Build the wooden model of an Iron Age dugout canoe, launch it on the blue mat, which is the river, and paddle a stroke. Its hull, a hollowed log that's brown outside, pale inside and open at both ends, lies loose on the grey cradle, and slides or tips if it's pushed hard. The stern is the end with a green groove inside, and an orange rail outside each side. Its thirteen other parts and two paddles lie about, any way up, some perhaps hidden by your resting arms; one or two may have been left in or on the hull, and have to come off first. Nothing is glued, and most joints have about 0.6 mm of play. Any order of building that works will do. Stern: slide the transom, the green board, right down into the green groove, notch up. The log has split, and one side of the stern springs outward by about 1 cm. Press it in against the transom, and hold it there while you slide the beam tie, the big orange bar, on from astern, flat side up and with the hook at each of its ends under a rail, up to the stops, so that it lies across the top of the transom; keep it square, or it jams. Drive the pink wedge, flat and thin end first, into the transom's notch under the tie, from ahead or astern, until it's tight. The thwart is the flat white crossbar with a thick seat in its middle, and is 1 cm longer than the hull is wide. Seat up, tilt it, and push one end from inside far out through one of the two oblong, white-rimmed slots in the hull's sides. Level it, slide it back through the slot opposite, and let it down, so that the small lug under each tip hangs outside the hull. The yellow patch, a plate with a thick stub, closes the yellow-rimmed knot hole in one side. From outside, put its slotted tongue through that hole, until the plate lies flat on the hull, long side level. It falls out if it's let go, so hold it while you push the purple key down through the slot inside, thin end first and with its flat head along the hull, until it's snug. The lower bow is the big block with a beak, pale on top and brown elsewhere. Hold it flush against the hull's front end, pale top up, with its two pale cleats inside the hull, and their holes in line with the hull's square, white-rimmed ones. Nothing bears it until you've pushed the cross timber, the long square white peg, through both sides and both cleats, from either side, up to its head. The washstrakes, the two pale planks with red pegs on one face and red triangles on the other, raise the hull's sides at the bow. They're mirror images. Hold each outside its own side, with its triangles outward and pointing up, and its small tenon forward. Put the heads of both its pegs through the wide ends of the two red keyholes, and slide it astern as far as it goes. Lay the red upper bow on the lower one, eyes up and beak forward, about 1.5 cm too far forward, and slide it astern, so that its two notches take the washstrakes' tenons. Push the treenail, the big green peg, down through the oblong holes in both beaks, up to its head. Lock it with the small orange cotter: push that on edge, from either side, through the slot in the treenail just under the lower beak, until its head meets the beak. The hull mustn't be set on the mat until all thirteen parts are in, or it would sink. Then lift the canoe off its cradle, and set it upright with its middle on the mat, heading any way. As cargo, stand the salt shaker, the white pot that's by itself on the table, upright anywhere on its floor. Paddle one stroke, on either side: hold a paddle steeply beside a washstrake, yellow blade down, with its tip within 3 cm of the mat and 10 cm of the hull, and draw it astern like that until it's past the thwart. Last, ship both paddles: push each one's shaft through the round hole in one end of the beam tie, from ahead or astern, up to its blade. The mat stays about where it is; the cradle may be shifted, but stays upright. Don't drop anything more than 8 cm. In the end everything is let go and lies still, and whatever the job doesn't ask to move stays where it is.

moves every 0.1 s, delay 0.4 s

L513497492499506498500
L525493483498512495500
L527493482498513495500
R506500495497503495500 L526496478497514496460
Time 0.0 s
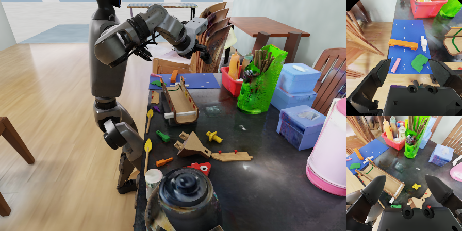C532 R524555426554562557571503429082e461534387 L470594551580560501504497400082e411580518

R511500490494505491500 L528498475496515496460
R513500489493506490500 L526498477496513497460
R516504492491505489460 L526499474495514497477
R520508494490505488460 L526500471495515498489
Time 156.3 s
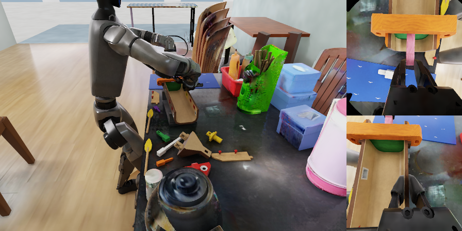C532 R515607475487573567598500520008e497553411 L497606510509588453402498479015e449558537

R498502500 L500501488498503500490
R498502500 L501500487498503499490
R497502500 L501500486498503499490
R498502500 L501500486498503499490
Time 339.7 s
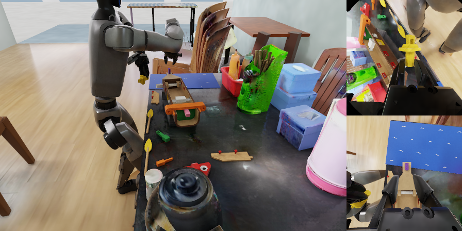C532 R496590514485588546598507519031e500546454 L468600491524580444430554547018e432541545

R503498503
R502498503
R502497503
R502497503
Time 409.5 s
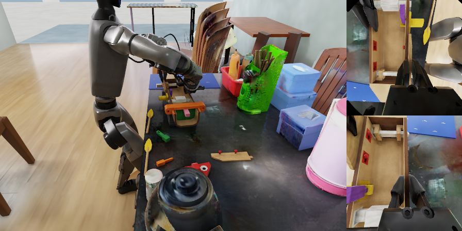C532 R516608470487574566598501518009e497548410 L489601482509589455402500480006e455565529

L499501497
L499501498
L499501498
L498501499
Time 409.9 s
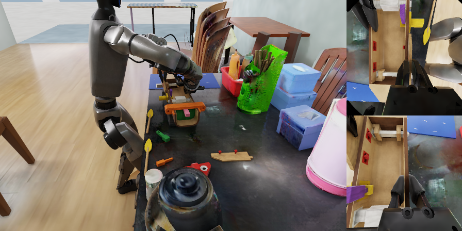C532 R516608470487574566598501518009e497548410 L489601482509589455402500480006e455566529

L498500498
L499499497
L499499495
L499500493
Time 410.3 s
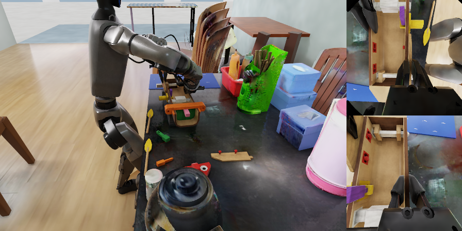C532 R516608470487574566598501518009e497548410 L489601481509589455402500481006e456566528

L500500493
L500500494
L499500497
L499500497
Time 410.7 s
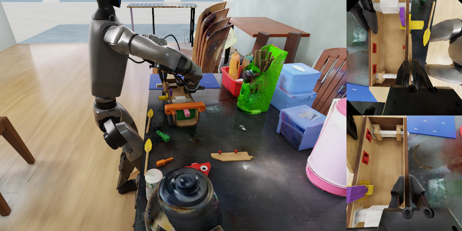C532 R516608470487574566598501518009e497548410 L489601480509589455402500480006e456566528

L499500497
L499500497
L499500497
L499500497
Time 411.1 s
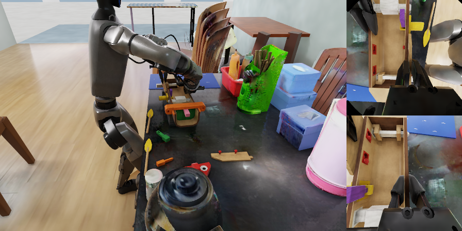C532 R516608470487574566598501518009e497548410 L489601480509589455402500480006e457566527

L499500497
L499500497
L499500497
L499500497
L499500497
R501500500500500500514 L499500497
R501500500500500500514 L499500497
R499500501500499501511 L499500498
R496498501
R497498501 L499499498
R497498501 L499499498
R497498501
R498490494
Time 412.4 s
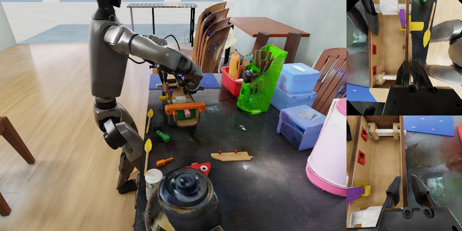C532 R517608470489575566599500516021e497548410 L489601479509589455402500480006e457566527

R499483488
R499476484
R499474486503498501500
R511477485497499499500
R523481485492501497500
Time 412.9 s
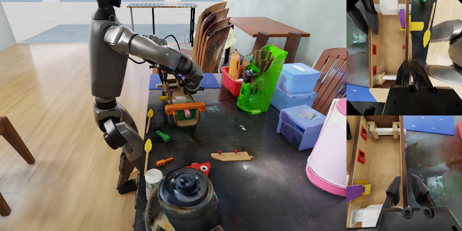C532 R518608468490575565599500515021e497547409 L489601479509589455402500480006e457566527

R529486484489503496500
R531491479487507496500
R532491479487509497500
R528492482490508498500
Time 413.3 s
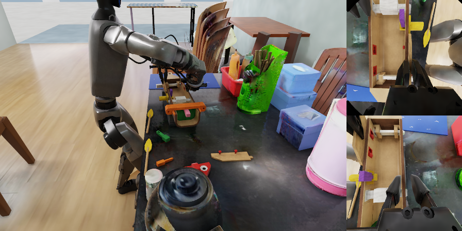C532 R520600462490577564599500515021e495542406 L489601479509589455402500481006e457566527

R529495480490511498540
R531498477490514498540
R523499483492511499527
R522504482493513498508
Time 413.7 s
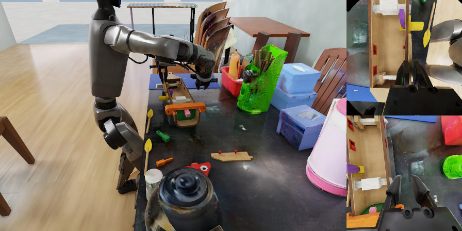C532 R532597457500585553600496507021e497540408 L489601479509589455402500481006e457566527

R525507480493515497500
R531513477493519496500 L499501502500500501495
R532517474494520495500 L498502505500500502495
R521512481496514496500 L498502504
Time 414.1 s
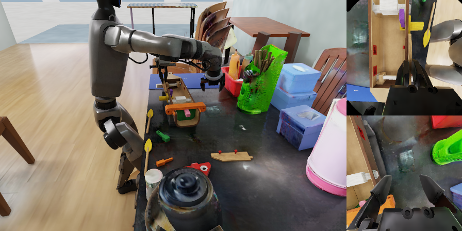C532 R541597451509590543599493493060e499540412 L489601479509589455402500481006e457566527

R518513480499514495500 L498502503500499502514
R518517479501515494500 L499502502500499502514
R514514485502512495500 L499502503501498502511
R514512484505513494500 L498494507
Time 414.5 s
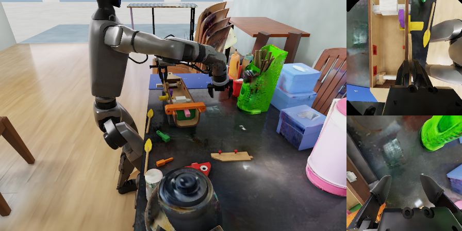C532 R551602444522592532595487473060e501543416 L489601479509589455402500482006e457566527

R513514479508515493500 L497485512501498502500
R511517473510518493500 L496478515
R510512474512518492500 L495477515500498502500
R507506476512516492500 L505482521495493503500
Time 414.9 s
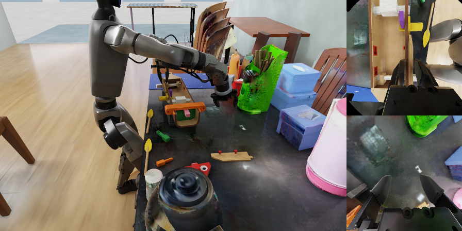C532 R556608437533591526588480458060e501548417 L489600479509589455402501482018e457565528

R505503476512515492500 L516487528491488503500
R504498481510511494500 L520491527490487503500
R502497476510513494500 L516491526488487503500
R500498470511515493500 L513491527485486503500
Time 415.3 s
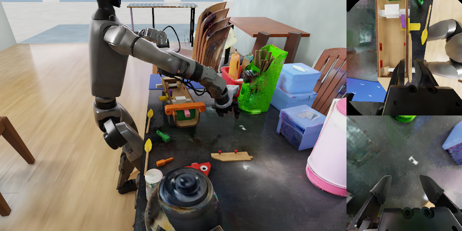C532 R558616428544586526576479438060e498553414 L489593484509589455402501482018e457561531

R495498463511518493500 L513489528483483502500
R494496464512519493500 L514485525483482502500
R498492477508512494500 L509489516488487501500
R495493479508511495500 L509488516490487502500
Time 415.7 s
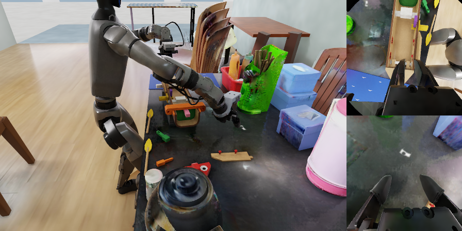C532 R558618420554580526562483424060e495556410 L495589492514583446405496470018e453561534

R490495472507513496500 L511487518490486502500e496493506
R489496472506512497500 L510488518491486503500e497492506
R489495475506512496500 L511487519491486503500
R486495474505512497500 L511486518490486503500
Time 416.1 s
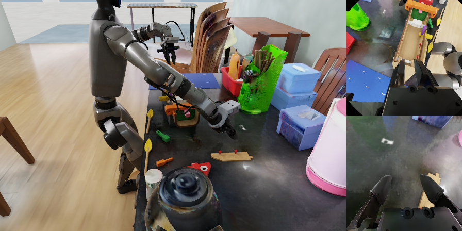C532 R555620408563575522544488411060e490557404 L499585498523573436411490456018e449562536

R484496472505513497500 L512486520491485503500
R493494484504508497500 L507492515494489503500
R494494488503506497500 L504493512495492503500
R492495487502505499500 L503494511495493504500
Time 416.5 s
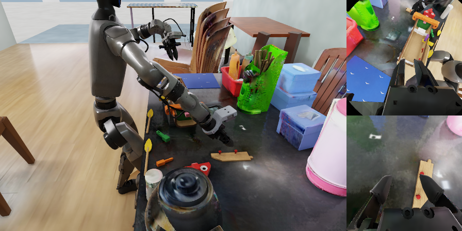C532 R549621399567573516530493405060e485556400 L503580503531567432417484446018e448560537

R490496485502506499500 L503493511494493504500
R492496488502505499500e490499493 L502495510495493504500
R494495489501504498500e490499494 L501496508496494503500
R497494491 L501496508497495503500
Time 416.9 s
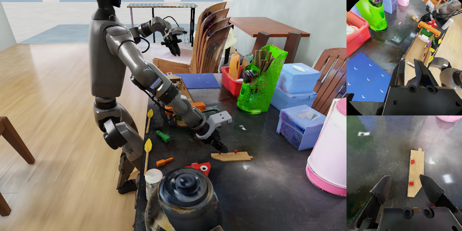C532 R545621393568572510518497402060e482555396 L506576507538562431424479439018e449559537

R498495495500501499500 L501497508497495503500
R496497493500501499500 L501497508497495503500
R495497492501502499500 L500497507496496503500
R496496492 L500498506497496503500
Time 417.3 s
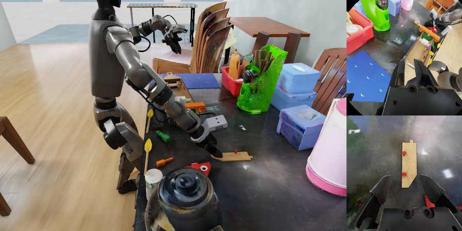C532 R541622389569572506510500400060e478555394 L507574509540560431427474436018e449558537

R499496495 L499499505498497502500
R501495496 L499500504499498502500
R501495496 L499500504
R501495496 L499501504
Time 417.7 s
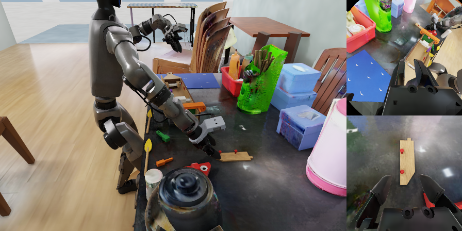C532 R539622387569572505507500400060e477555394 L508573510542558430430472434018e450558537

R501495496 L498502504
R501496496 L498501503
R501495496 L498501503
R501496496 L498502503
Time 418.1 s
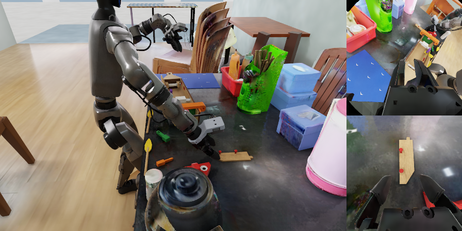C532 R539622387569572505506501400060e477555393 L508573510542558430431471434018e450558537

R500496497 L498502503
R500496497 L498501503
R500496497 L498501503
R501496497 L498502503
R501495496 L498502503
R500497497 L498501503
R500497497 L498502503
R500498497 L498502503
R500498497 L498501503
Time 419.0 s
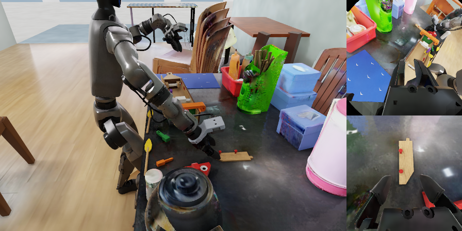C532 R539621387570572505506501400060e477554393 L508573510542558430430471434018e450558537

R500498497 L498502504
R500498498 L498502504
R500498498 L498502504
R500498498 L498502503
R500498498 L498502504
R500498498 L499502502
R500498498 L499502502
R500498498 L498502502
R500498498 L498501501
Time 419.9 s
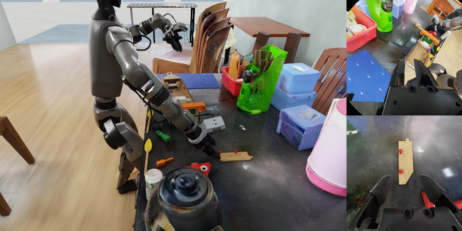C532 R539621386570572505506501400060e477554393 L508573511542558430431471434018e450557537

R500498498 L498501501
R507502497 L499501502
R512506496498499500500 L499501502
R510508494 L499501502
R503511493497499503500 L499501501
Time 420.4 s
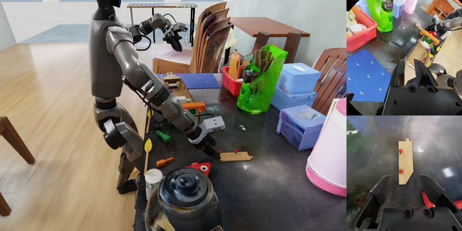C532 R539621386570572505507501400060e477555394 L508573511542558431431471434018e450557537

R502510495498500502500 L499501501
R503510498 L499501501
R502509497 L499501501
R502509498 L499501501
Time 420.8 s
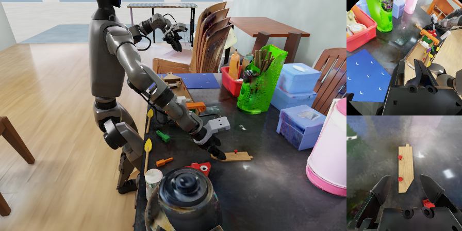C532 R544622386571570505507501400060e480558396 L508573511542558430431471434018e450557537

R502509498 L499501501
R500507498
R499506497498499502500
R499505498
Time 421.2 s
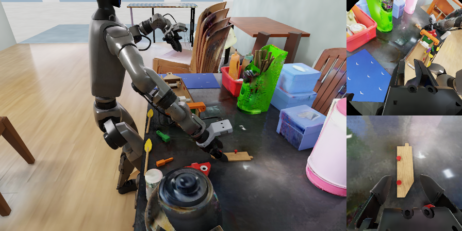C532 R546624386571570505506501400060e482561399 L508573511542558430431471434018e450557537

R499505500
R498504500
R498503500
R498503502
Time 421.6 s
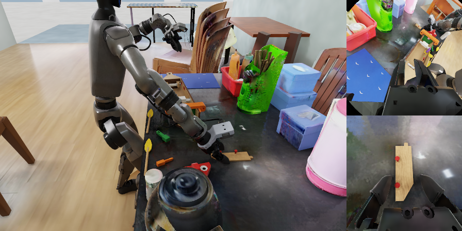C532 R547626386571570504506500400060e484564402 L508573511542558430432470434018e450557537

R498503501499498501460
R498503502499498501460
R498502500499499501460
R498502501499498501463
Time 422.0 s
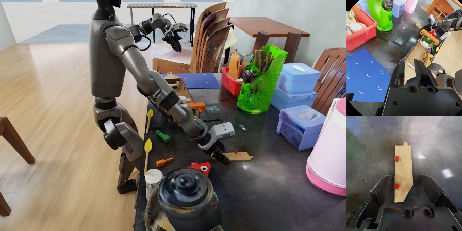C532 R547626385571570504505500400060e484564403 L508573511542558430432470434018e450557537

R498502501499498501463
R498502500499499501463
R498502500
R498502500
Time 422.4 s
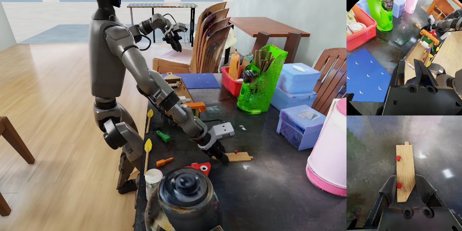C532 R547626386571570504506500400038e484565403 L508573511542558430432470433018e450557537

R498502500
R498502500
R498502500
R498502500
R499502500
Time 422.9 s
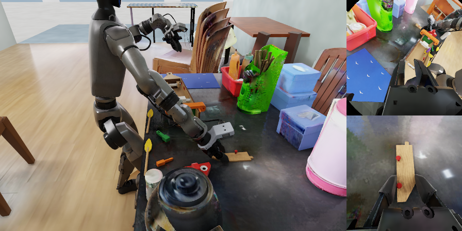C532 R547626386571570504506500400038e484565403 L508573511542558430432470433018e450557537

R499502500
R498502500
R498502501
R499502503
R499502502
R499502502
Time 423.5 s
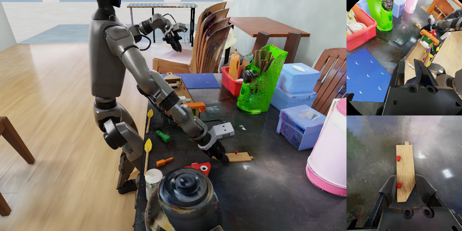C532 R547626385571570504506500400038e485565403 L508573511542558430432470433018e450557537

R499502502
R499502501
R498502501
R498502501
R498501501
R498502501
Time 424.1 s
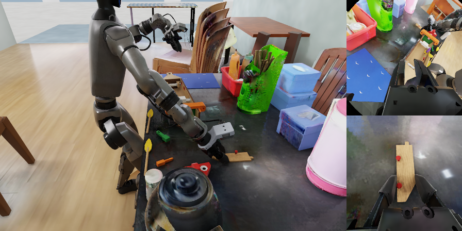C532 R547626385571570504506499400038e484565403 L508573511542558430432470433018e450557537

R498502501
R498502500
R498502500
R498502500
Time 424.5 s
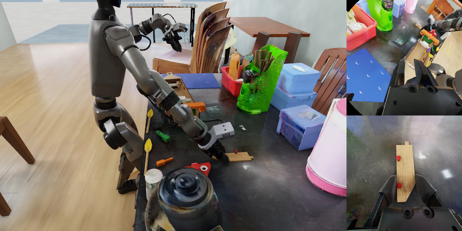C532 R547626386571570504507499400038e484564403 L508573511542558430432470433018e450557537

R499502500
R499502500
R498489500
R498476500
R503474513499492498490
R512476527500485493490
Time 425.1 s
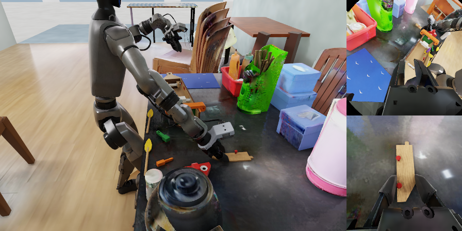C532 R547626386571571504507499400038e484564402 L508573511542558430432470433018e450557537

R512479528497481491490
R509478526495479490490
R506479526494478490490
R505479528494478490490
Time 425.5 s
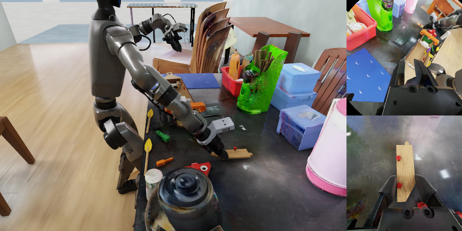C532 R546621386570572506511497401038e482558397 L508573511542558430432470433018e450557537

R503478528494478490490
R501477529495478490490
R498477529495478490490
R497476529495478490490
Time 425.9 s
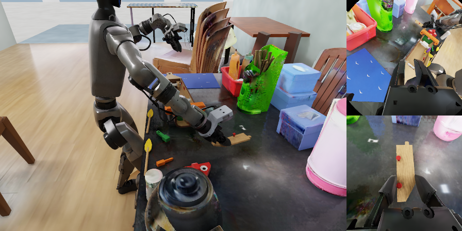C532 R548615395573565520534490406038e481554395 L508573511542558430432470433018e450557537

R496476529494478490490
R496475529494479489490
R495475530494479489490
R495475530494480488490
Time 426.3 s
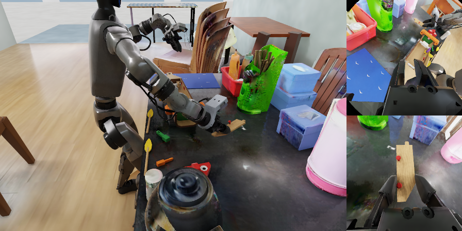C532 R547609403572560534555480419038e480550394 L508573511542558430432470433018e450557537

R497475530494480487490
R497476531494480487490
R498477532494480487490
R499477534494480486490
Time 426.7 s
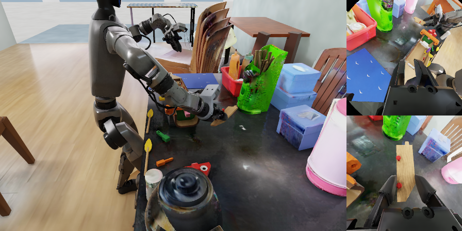C532 R545602412569556547570468436038e479545393 L508573511542558430432470433018e450557537

R499478536495480486490
R500478537495480485490
R499480540496480486490
R498482541496480486490
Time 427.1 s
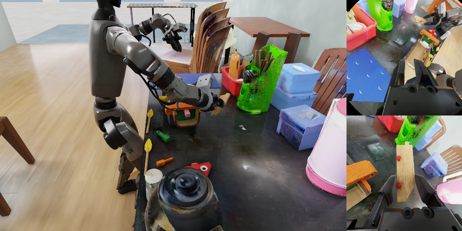C532 R543595422564551558577454456038e480542393 L508573511542558430432470433018e450557537

R495486544497480487490
R493488545497480487490
R491488545498480487490
R490488545498480487490
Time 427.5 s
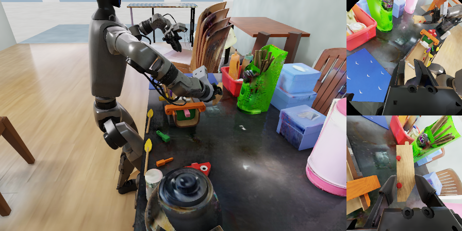C532 R542590433556547568577439479038e481542394 L508573511542558430432470433018e450557537

R493490532499486491490
R492491532499486491490
R490490535499484491490
R491490531500486492490
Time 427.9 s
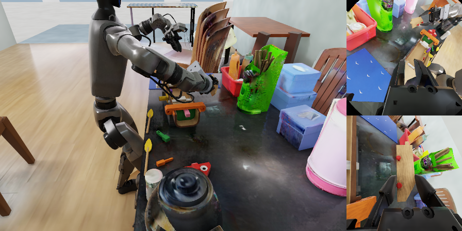C532 R540588448545543578570429499038e483545395 L508573511542558430432470433018e450557537

R489491531499486491490
R486491535498484490490
R488491532499487492490
R487492531499487491490
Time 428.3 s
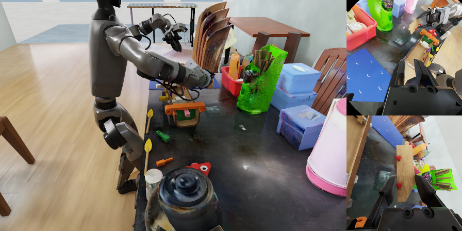C532 R537586458534542584563423513038e486548398 L508573511542558430432470433018e450557537

R485492534499485490490
R487490530500486491490
R485491529498486490490
R482491533498485488490
